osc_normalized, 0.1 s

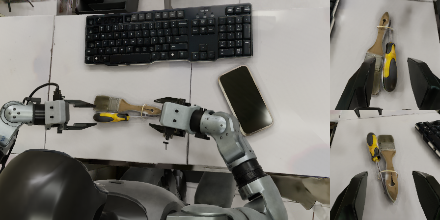R 186 7 69, 14 93 -33, 99 -16 -4, 50. L 173 163 84, 5 -79 -61, -100 -7 2, 37. Camera 146 -200 848, 6 23 -97, 5 -97 -23

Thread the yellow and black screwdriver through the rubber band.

done
